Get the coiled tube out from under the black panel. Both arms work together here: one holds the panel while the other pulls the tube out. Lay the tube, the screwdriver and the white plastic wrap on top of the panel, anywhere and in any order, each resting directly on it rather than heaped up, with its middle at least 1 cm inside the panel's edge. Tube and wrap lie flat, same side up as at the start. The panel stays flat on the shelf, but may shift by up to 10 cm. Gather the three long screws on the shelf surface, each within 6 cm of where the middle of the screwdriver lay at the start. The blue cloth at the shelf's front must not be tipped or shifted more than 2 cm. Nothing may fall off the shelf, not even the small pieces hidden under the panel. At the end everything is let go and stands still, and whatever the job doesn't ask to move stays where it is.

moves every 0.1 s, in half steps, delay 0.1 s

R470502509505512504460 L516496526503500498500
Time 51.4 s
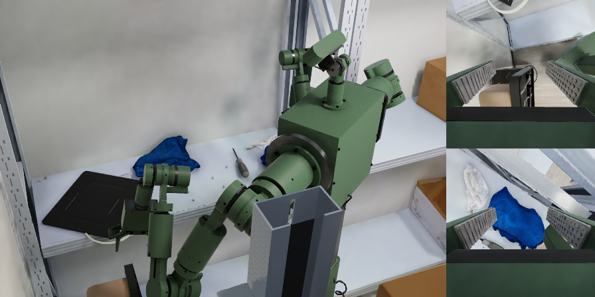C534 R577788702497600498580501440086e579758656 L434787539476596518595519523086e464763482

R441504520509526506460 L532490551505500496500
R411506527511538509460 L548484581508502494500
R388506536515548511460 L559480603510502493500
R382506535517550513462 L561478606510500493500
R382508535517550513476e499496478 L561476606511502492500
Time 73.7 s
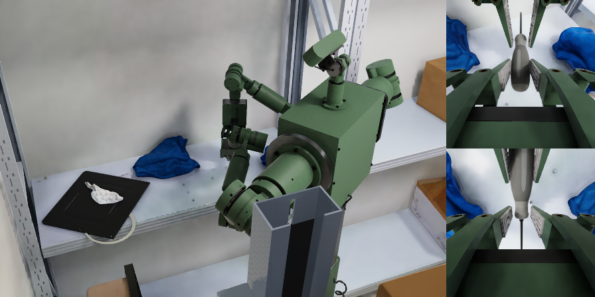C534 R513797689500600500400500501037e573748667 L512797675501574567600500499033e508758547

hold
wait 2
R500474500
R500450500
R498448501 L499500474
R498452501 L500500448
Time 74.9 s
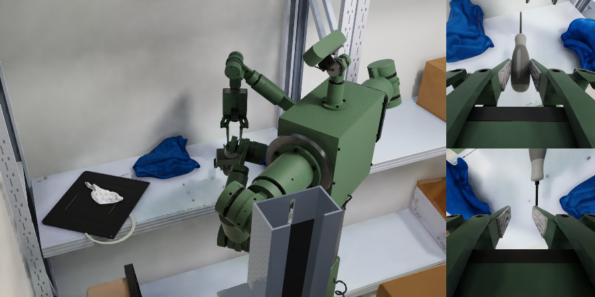C534 R513786690500600500400500501040e569742668 L503796658493575566599500511033e507768536

Re505502514 L391492472500460500500e512504496
Re506502515 L393494471500462497500
L390490473500462500500
L390492473500462500500
L389492476501462502500
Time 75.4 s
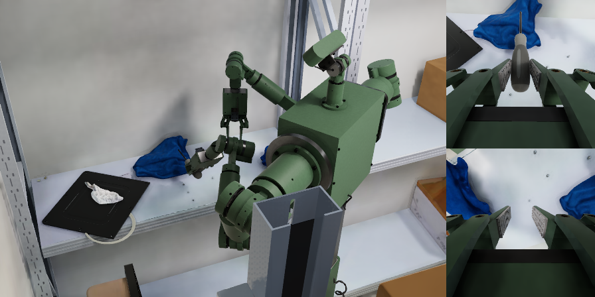C534 R513786690500600501400500502040e570742670 L472794650469575559588500547033e507768536

L388494482500466500500
L388496485500470500500e448476513
L386496488501472502500e437472511
L384498492501476502500
L386500496500478500500
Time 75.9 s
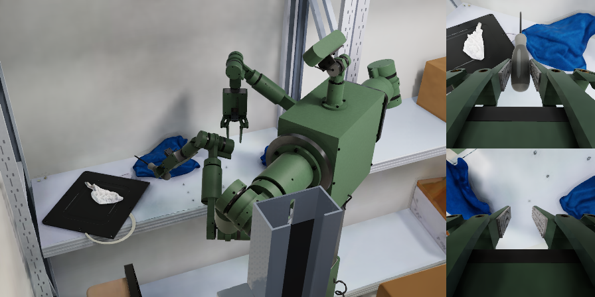C534 R513786690500600500400500501040e570742670 L441794646452574547570500571033e497762539

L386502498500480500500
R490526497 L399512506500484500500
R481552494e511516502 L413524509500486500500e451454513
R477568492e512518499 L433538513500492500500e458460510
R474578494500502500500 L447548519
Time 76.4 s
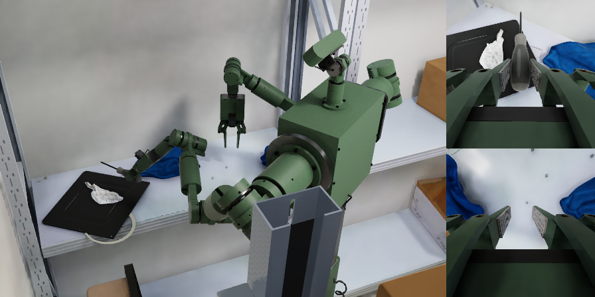C534 R509794689500600500400500501040e571744670 L414799647446575539558499581033e486751544

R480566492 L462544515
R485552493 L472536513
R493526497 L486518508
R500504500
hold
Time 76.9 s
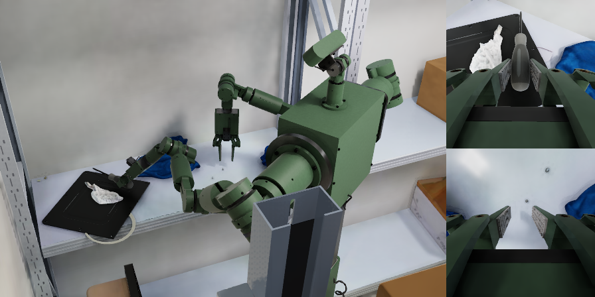C534 R505807688500600500400500502040e572747668 L406808650446575538558500582033e482744547

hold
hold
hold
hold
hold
